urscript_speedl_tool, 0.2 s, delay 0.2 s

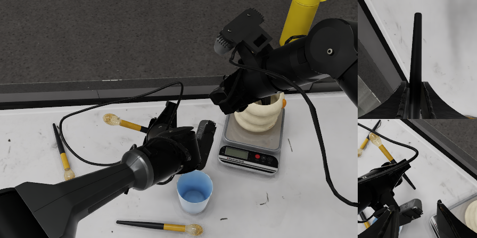R 75 428 371, -50 77 39, 65 4 76, 38. L -55 610 404, -28 73 63, -31 55 -77, 12. Camera 717, 0 81 59, 100 0 0

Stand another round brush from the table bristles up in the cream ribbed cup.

speedl(in_tool([-0.002, 0.000, 0.001, 0.01, 0.01, 0.02]), a=5) # right
rq_move(158) # right
speedl(in_tool([0.045, -0.041, -0.070, 0.35, -0.05, 0.63]), a=5) # left
rq_move(255) # left
